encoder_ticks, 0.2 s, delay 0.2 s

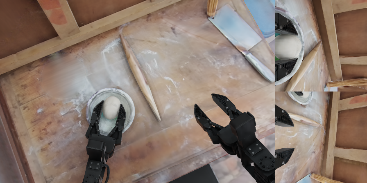R joints 59 -15 -2 -143 -9 23 -4, 276 -235 200, 82 9 -56, 14 -99 4, 49. L joints 1 16 -42 -63 11 -25 2, 397 2 54, 79 -55 -26, -57 -82 1, 53. Camera 188 5 1090, 21 -9 -97, -39 -92 0
2719,1877,2027,421,1944,2310,1998,49,2061,2231,1569,1328,2171,1762,2066,53

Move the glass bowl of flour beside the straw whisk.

2668,1861,2048,413,1847,2392,1947,32,2101,2319,1540,1162,2197,1831,2114,33
